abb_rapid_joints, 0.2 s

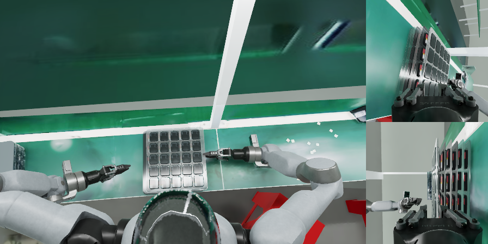R joints -15 48 -85 59 111 -29 -78, 359 -89 84, -5 100 0, 0 0 -100, 23. L joints 117 21 -2 -110 -139 2 51, 275 238 143, 41 -79 -46, 21 -41 89, 28. Camera 10 -12 1287, 39 2 -92, 4 -100 -1
T_ROB_R: MoveAbsJ [-14.9,47.8,-85.2,58.9,110.8,-29.4,-77.7], vmax, fine, tool0;
T_ROB_R: g_MoveTo 23.3;
T_ROB_L: MoveAbsJ [117.1,21.2,-1.6,-110.4,-139.3,1.9,50.7], vmax, fine, tool0;
T_ROB_L: g_MoveTo 28.2;

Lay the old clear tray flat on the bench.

T_ROB_R: MoveAbsJ [-14.4,48.6,-85.6,58.7,110.1,-30.0,-77.1], vmax, fine, tool0;
T_ROB_R: g_MoveTo 22.9;
T_ROB_L: g_MoveTo 27.8;
